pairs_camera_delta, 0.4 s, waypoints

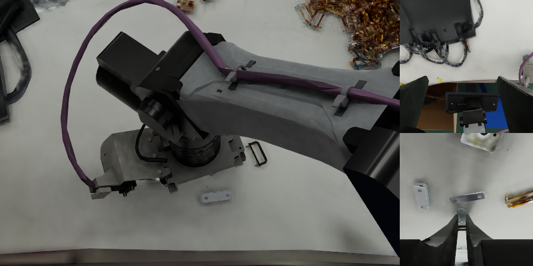R 33 32 719, 5 36 93, -31 -88 35, 9. L -300 -114 470, 2 -10 99, 100 -3 -2, 87. Camera 703, -2 -35 -94

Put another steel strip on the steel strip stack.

R: position x=-17 y=+14 z=-56 rotation rx=+1.4 ry=-0.6 rz=+7.6 grip=-9 | L: position x=+0 y=+0 z=+0 rotation rx=+0.1 ry=+0.0 rz=+0.1
